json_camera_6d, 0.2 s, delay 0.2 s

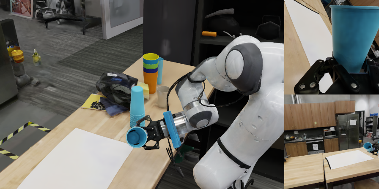R -40 172 1140, -95 30 1, -29 -95 11, 52. Camera 923, 0 -85 -53
{"arm": {"position": [-0.040, 0.172, 1.140], "rotation": [-0.039, -0.107, -0.993, -0.295, -0.949, 0.114], "gripper": 0.052}}

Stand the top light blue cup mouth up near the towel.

{"arm": {"position": [-0.046, 0.232, 1.141], "rotation": [-0.101, -0.513, -0.853, -0.336, -0.789, 0.514], "gripper": 0.040}}
